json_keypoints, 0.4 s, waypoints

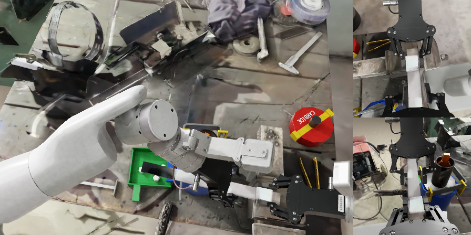R 348 -63 259, 7 94 -35, 100 -8 0, 27. L 353 -1 266, -6 -67 -74, -100 9 0, 37. Camera 169 87 879, 46 7 -89, 16 -99 0
{"right": {"points": [339.5, -175.1, 300.1, 325.0, -61.0, 258.6, 371.7, -64.7, 258.7]}, "left": {"points": [360.4, 78.7, 354.7, 324.5, 1.1, 265.7, 381.6, -3.8, 265.5]}}

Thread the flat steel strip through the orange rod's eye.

{"right": {"points": [339.8, -175.3, 301.4, 339.0, -62.1, 260.3, 358.9, -63.7, 260.4]}, "left": {"points": [360.4, 86.3, 361.4, 323.6, 3.5, 277.0, 385.0, -1.0, 277.0]}}
